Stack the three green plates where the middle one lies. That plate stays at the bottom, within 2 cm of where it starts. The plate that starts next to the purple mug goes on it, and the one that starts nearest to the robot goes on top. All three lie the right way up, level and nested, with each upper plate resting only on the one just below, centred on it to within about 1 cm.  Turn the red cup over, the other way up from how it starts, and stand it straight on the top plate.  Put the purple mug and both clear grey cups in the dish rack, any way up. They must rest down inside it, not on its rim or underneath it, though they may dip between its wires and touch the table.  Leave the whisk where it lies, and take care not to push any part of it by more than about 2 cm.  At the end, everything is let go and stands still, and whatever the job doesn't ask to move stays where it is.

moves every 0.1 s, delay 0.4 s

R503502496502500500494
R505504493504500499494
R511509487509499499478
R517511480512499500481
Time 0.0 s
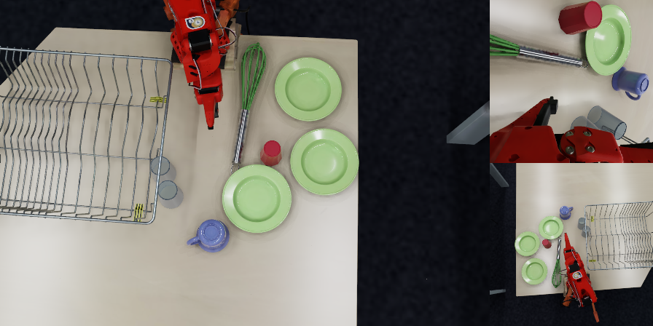C578 R488797334513583445495556583106

R523516474516499500468
R528519469517499501477
R533522468518499502469
R535523468518499503479
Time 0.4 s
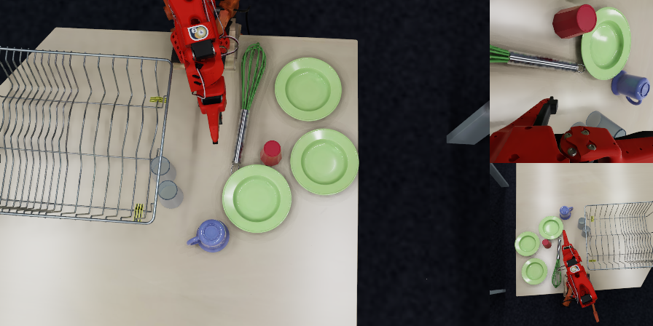C578 R490798330514585449497552585090

R531521475515499503481
R525518485511499503490
R509510497506499502495
R498503500501500501500
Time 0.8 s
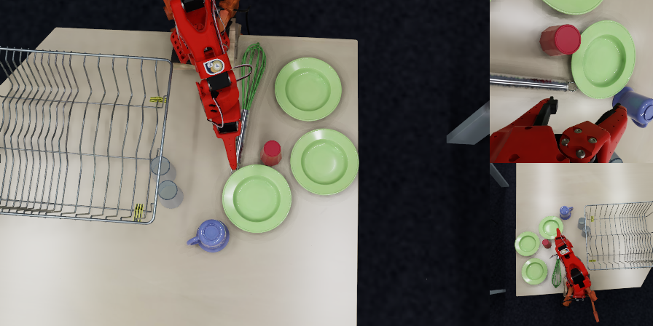C578 R498800321514592462496538592053

R497502500
R498502500
R499502501
R499501501
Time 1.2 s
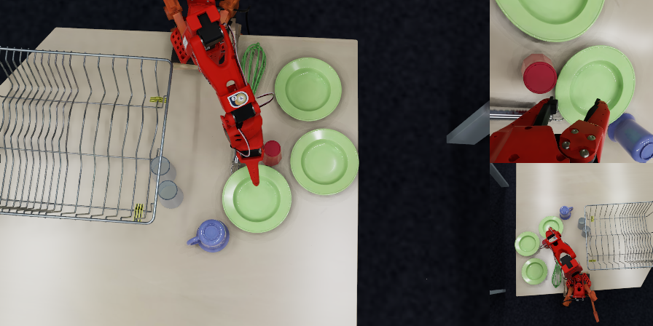C578 R506804315513595472494529596039

R498501500
R498502500
R499502500
R498502501
R498502501
R499502500
R499502501
R498502501
R498502500
R499502500
R499502501
R498502501
R498502501
R499502500
R499502500
R498502501
R498502501
R499502500
R499502501
R498502501
R498502500
R498505502
R498507503502500501500
R497508503
R497510503
R497511503
R498510503
R498510502
R497510502
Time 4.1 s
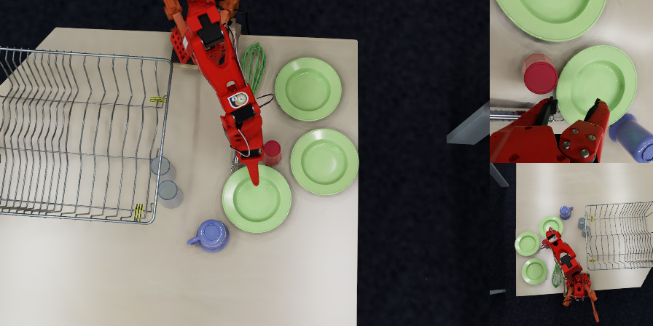C578 R506805315513595472494529596039

R497509502
R498510503
R498511503
R497510503
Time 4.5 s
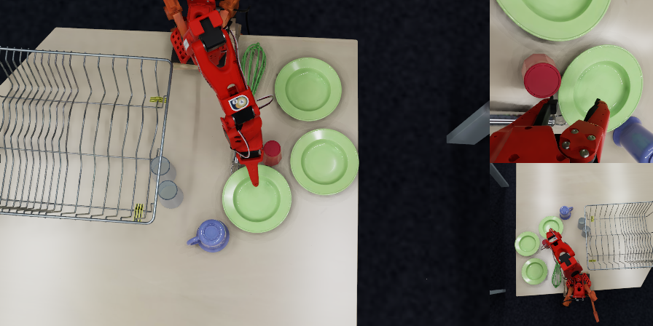C578 R506808315513595472494529596039

R497509502
R498510502
R498509502
R498509502
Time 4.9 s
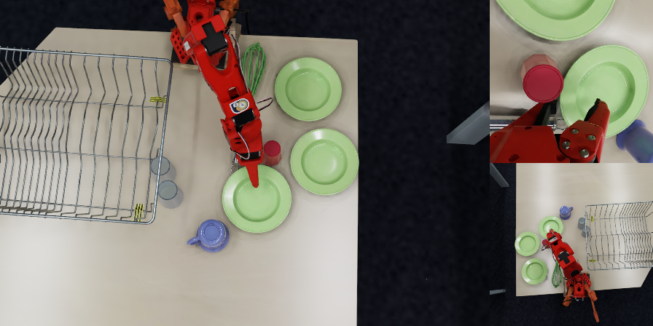C578 R506811315513595472494529596039

R498511501
R500500500500500500500
R500500500500500500500
hold
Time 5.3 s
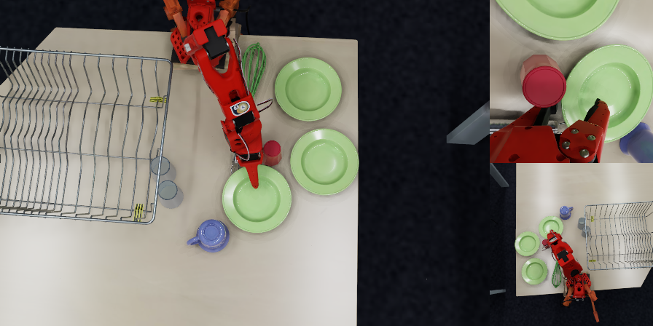C578 R506812315513595472494529596039

R499503502
R497501503
R496500504503500502500
R493501506504501503500
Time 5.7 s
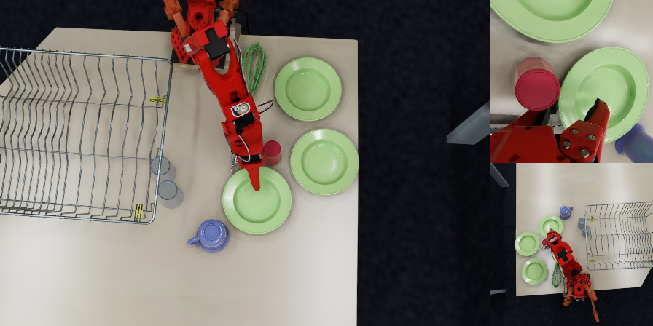C578 R506812314515594470495532595039

R492500505504501502500
R495500503503501502462
R499502502501500501462
R500501501500500500475
R498502502501500501483
R498503502502500501484
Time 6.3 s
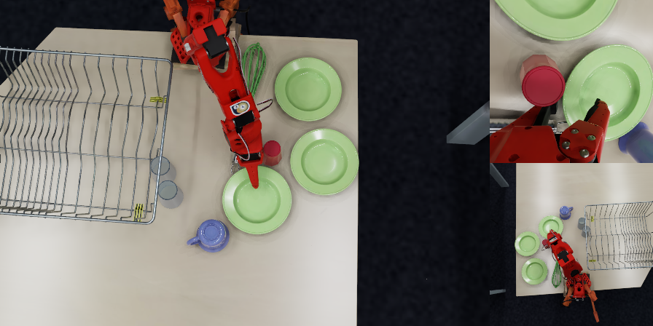C578 R506812315513595473494528596032

R498503502501500501484
R498502502
R498502501
R497503502
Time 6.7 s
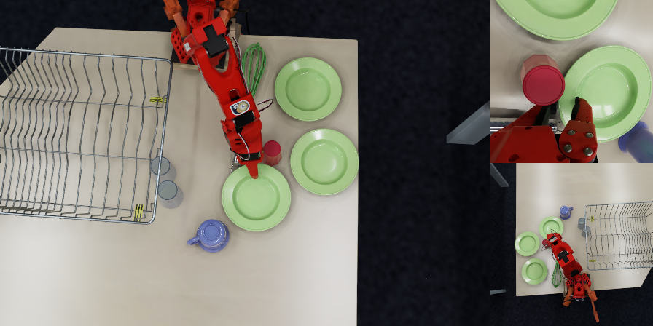C578 R506812315513595473494528596018

R497503503
R498503502
R498503502
R497503502
R498502502
R498503502
R498503502
R498503502
R497502502
R497502502
R498503502
R498503502
R497503503
R497502502
R498503503
R498503502
R497503502
R497503503
R498503502
R498503503
R498499502
R498495502
R501482501
R503472501500499500490
R511467502499494500490
R520464503498491499490
R531478509499485499490
R538493515499481500490
R540506522501480501490
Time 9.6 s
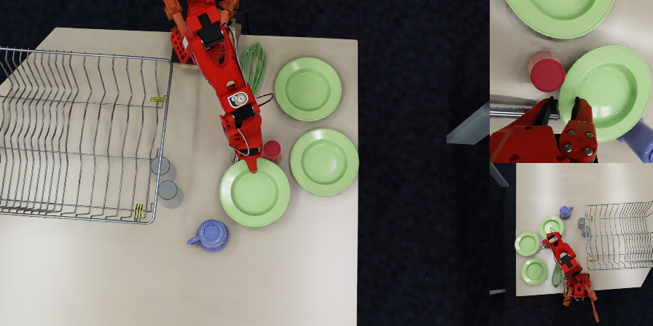C578 R505804317512596476493525597018

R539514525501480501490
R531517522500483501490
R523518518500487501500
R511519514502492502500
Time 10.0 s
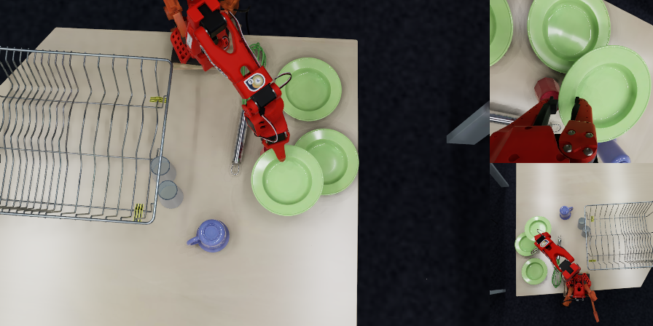C578 R519796321518595476473528592018

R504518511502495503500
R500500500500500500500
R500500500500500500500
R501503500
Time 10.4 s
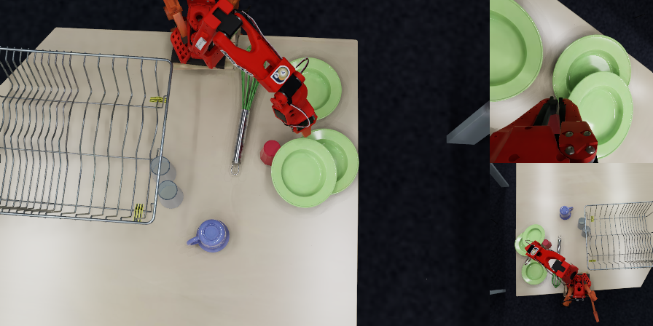C578 R530802329522596482453527584000

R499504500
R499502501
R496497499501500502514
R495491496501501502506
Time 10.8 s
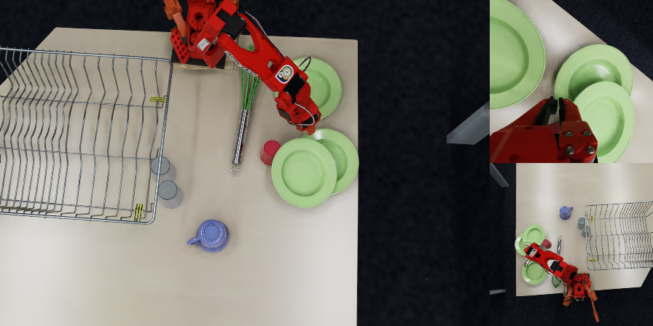C578 R532803330523596482451527583000

R490488492502501505514
R487485488503500507509
R483492485505501509524
R481498484506501509518
R483504488506501508517
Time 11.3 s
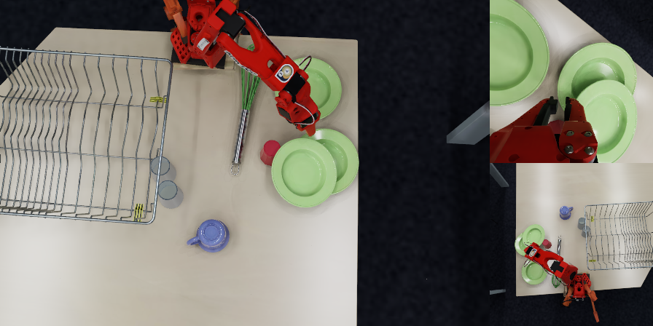C578 R531802331519597484450524583008

R486506491505502506509
R493504496503500503505
R498501499
R499502501
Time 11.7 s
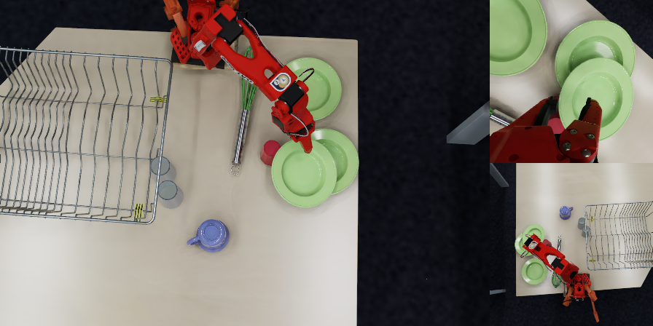C578 R525798325509599490447514584032

R499502500
R498502500
R498502500
R499502500
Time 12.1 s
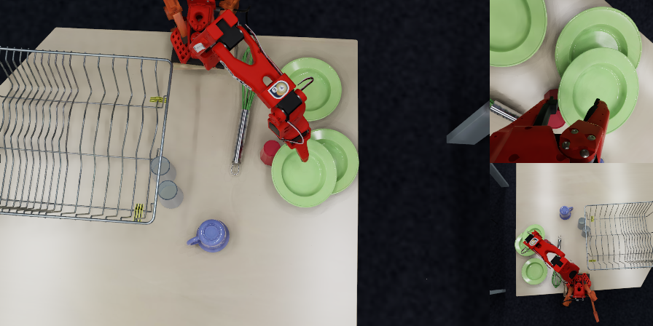C578 R523798324506599492448510585038

R499502500
R498502500
R498502500
R498502500
R498503500
R498503501
R499502500
R498502500
R498503500
R498503501
R498502500
R498502500
R498502501
R499503501
R498502500
R498502500
R498502500
R498503501
R498503501
R498502500
R497505500
R496508501501501501500
R495512501
R494515501501502501500
R492514501
R491514501502502502500
R494508500502502502462
R499502499500501500462
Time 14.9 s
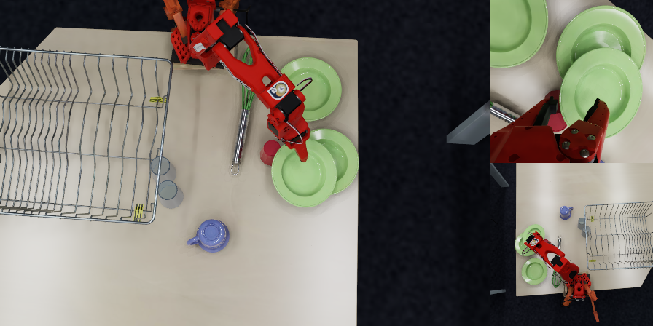C578 R523801324507599492448510585038

R499501499500500500475
R498502500501500501484
R498502499501501501484
R498502499501501501484
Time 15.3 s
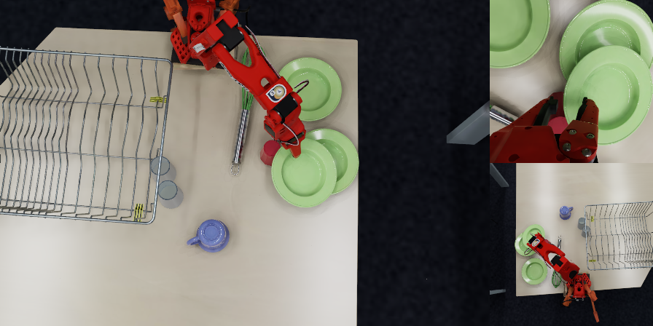C578 R521803325506600492449510585022

R498503500
R498503500
R497503500
R498503500
R498503500
R497503500
R498503500
R498503500
R498503500
R498503500
R498503500
R497503500
R498503500
R498503500
R498503500
R498503500
R498503500
R498503500
R498503500
R498503500
R498502500
R498502500
R498502500
R500499501499501499490
R503497502498501498490
R509497504496504495490
R513498506495508492490
R518501510495510490490
R523503512495511487490
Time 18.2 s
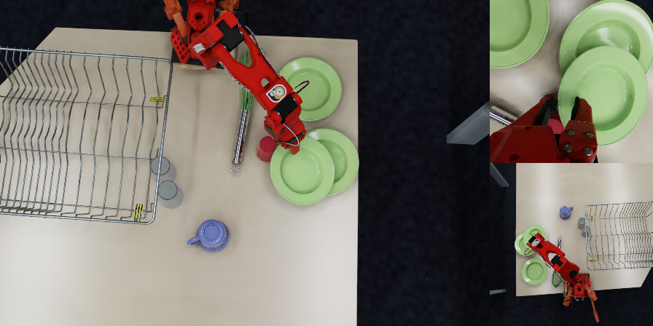C578 R522803325506600492449510585017

R523505513496510486490
R521505512498510486490
R514507512500507491490
R507510513502504496490
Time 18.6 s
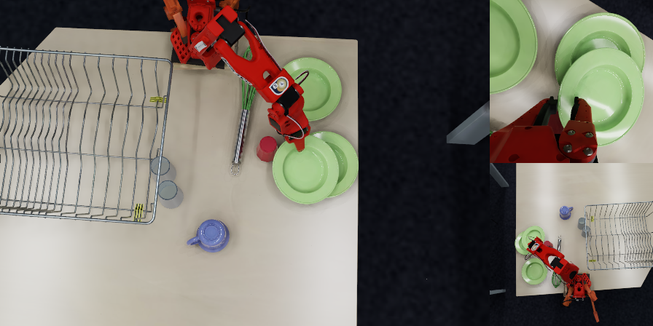C578 R526805327515598485465520592017

R504503505501502498490
R504495498498500497490
R502496498
R502497499
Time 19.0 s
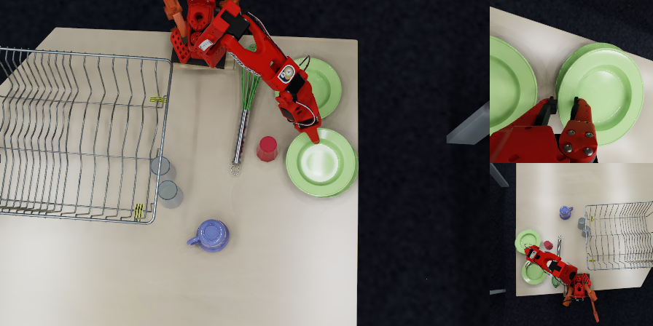C578 R534807330529593479482527595017

R502498499
hold
hold
hold
R501498500
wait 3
R502499497498497499490
R502500495496494499490
R501504496496494499490
R501507497497496499490
R497511500499497502490
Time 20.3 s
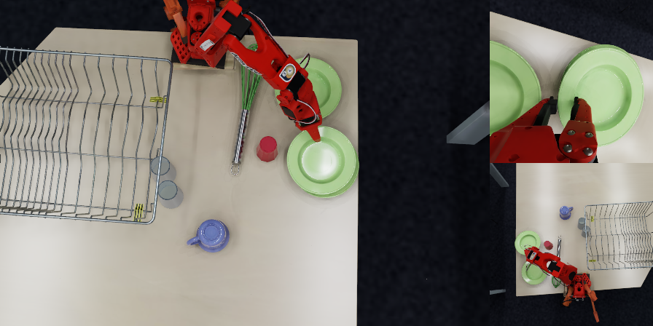C578 R535807331531593479483528595017

R493512501501499503490
R496505501501500502517
R500500500500500500517
R501498504500499500514
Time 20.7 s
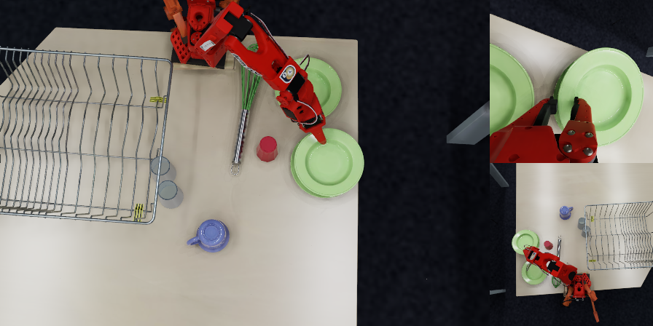C578 R537807330536590475477534591017

R502496507499497499500
R500499505
R499500500500500500500
hold
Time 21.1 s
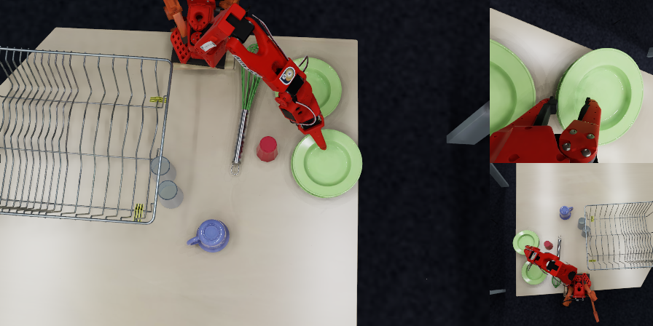C578 R536809330535590475476534591030

hold
hold
hold
R499496501
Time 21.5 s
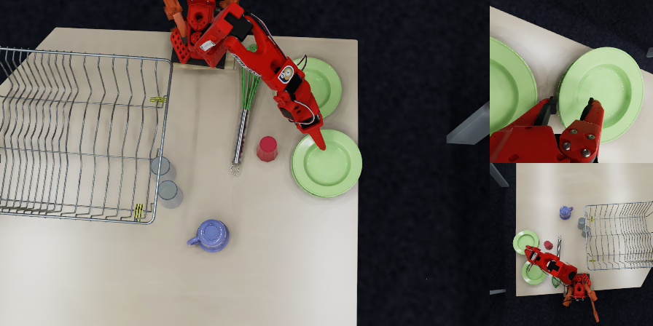C578 R536808330536590475476535591032

R499492502
R499489513501497500500
R498488524502495500500
R494493544503490499500
R488499559504486498500
R480503562504483497505
R475502557504483496505
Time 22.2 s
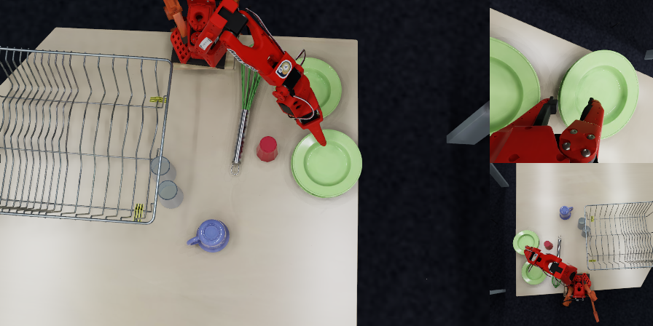C578 R536805333537590476474535590032

R476503541504487499505
R482502527503490499500
R492500512501495499500
R500499502
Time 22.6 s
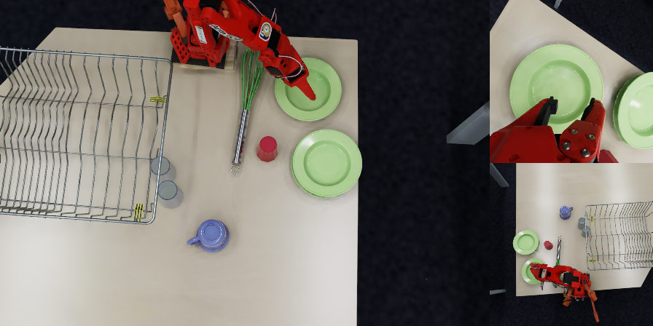C578 R529805356541590489457530585035

hold
hold
hold
hold
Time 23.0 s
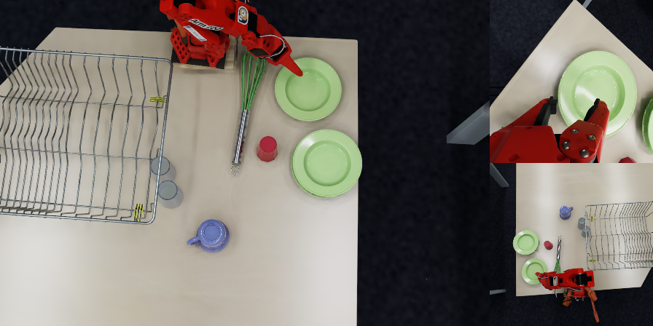C578 R524805366545589497448529581038

R500505500501501501500
R500509500
R500513499
R499515499
R498513499500501501500
R499510499
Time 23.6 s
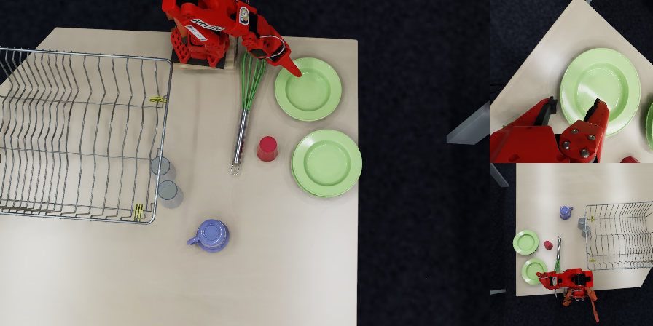C578 R523807366543590497448528581038

R499505499500501500462
R500501501500500500462
R501499501500500499475
R500500500500500500482
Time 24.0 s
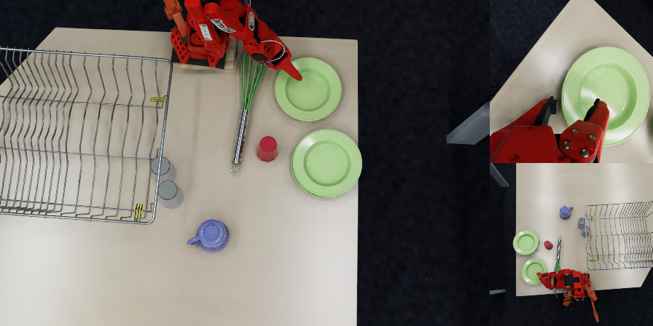C578 R524812365544590497448528581038

R500500500500501500482
R500500500500501500482
hold
hold
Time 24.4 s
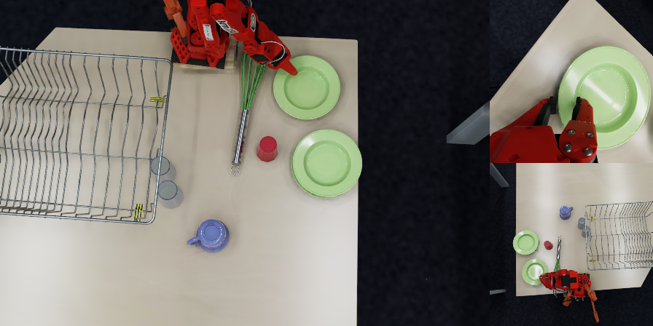C578 R524812365544590497448528581019

R500495500
R500491500500501499490
R504481496500503498490
R506473492500505499484
R518472482500510497484
R525475471500516497484
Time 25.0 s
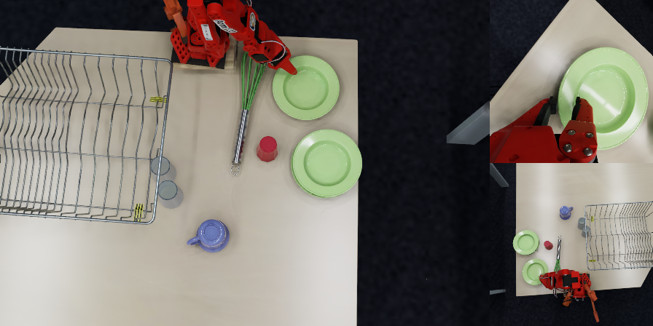C578 R524811365544590497448528581018

R522487460500519499490
R520495454500520500490
R517499451500520500490
R513500450500519500490
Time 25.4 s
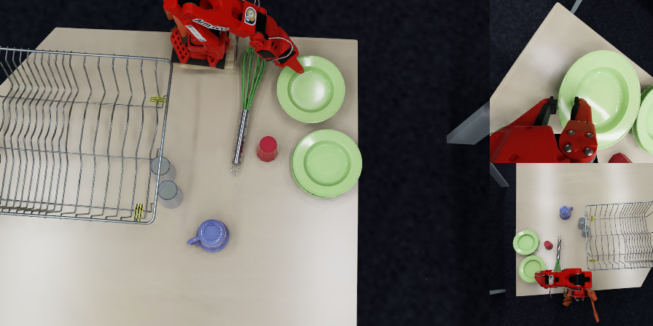C578 R528802361544590493456528585017

R506504457500516501490
R503506465500513500490
R501507477500508500490
R500506486499505499490
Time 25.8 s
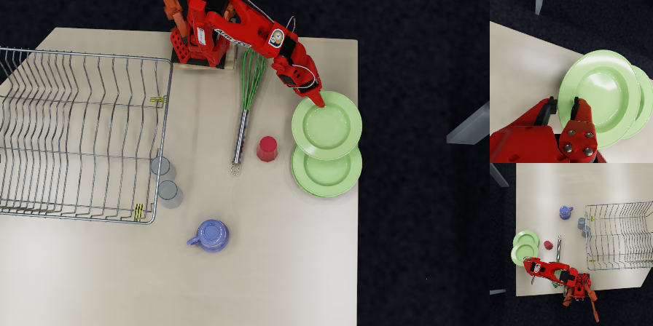C578 R536799342541589481481529594017

R500503495499502499490
R500500501500500500490
hold
hold
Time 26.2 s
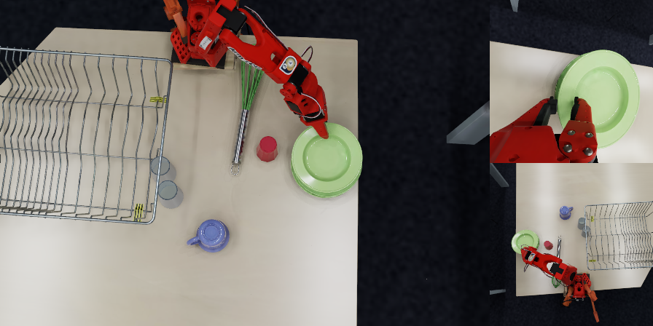C578 R537801331537590476495528596017

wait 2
R501502499496498496490
R501504498492496492490
R499510500492495493490
R499512499492495494490
R496513500497498499490
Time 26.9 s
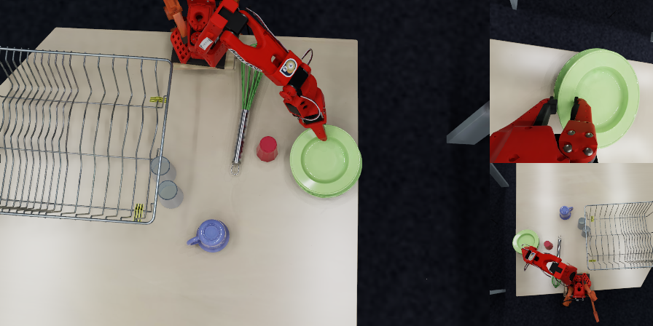C578 R537802330537589475496528596017

R493513501
R498505499500500500517
R501499499499500499517
R502498503499498499514
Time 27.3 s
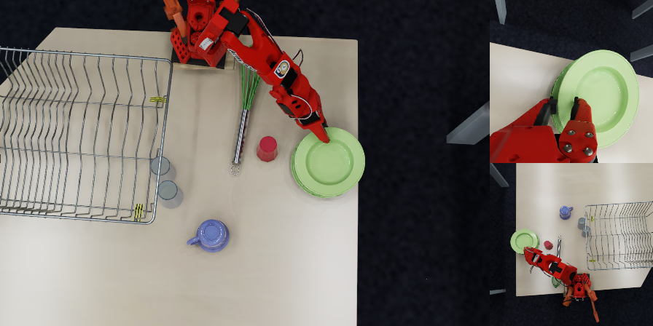C578 R538805330548582468495539592017

R503496507499496499500
R502498505
R500500500499499500500
hold
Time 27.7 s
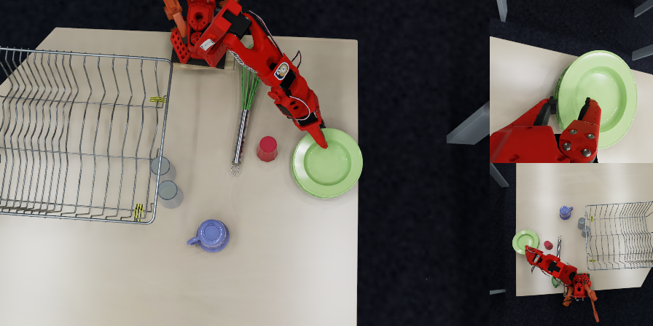C578 R538807330548582468495539592030

hold
hold
hold
hold
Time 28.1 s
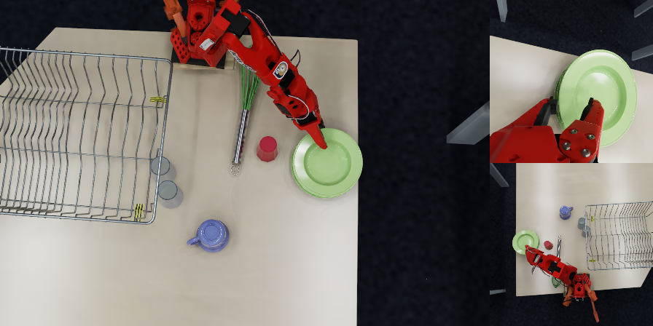C578 R538806330548582468495539592032

hold
hold
R500494501
R500489501
R507485495500499501500
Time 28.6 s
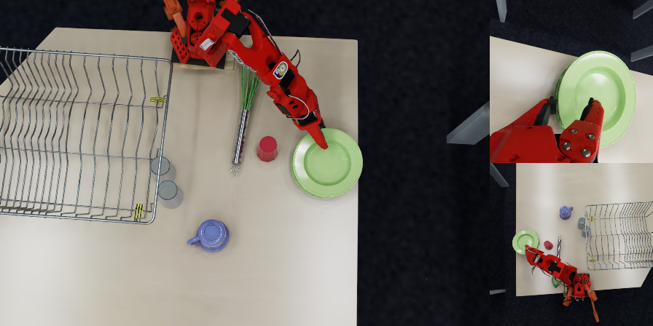C578 R538806330549581468494540592032

R514485490500498503500
R525486481498497502500
R527493477498497504500
R525499480498497504500
R524502483499497503500
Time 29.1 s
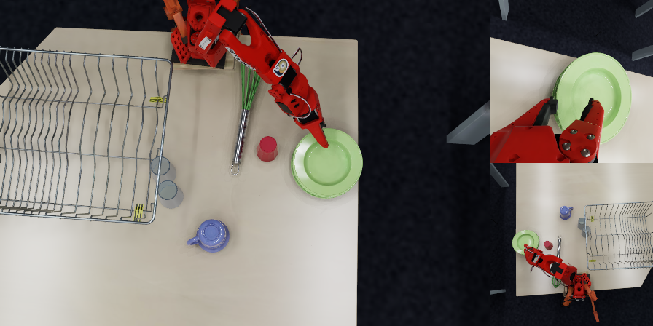C578 R539802329548582468492540591032

R514507490500498502500
R505510495
R499511498500500502500
R497511498
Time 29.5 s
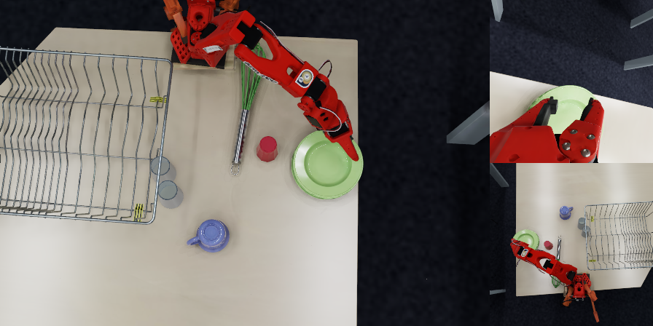C578 R551798322547582468485543589032

R499505499
R500501500
hold
hold
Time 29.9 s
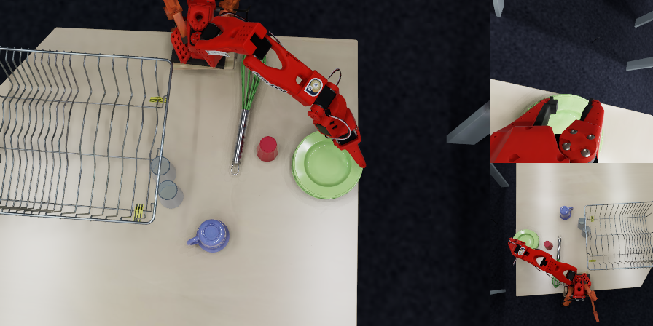C578 R553802320546583469483543589032

hold
hold
hold
hold
R500495500500500500500
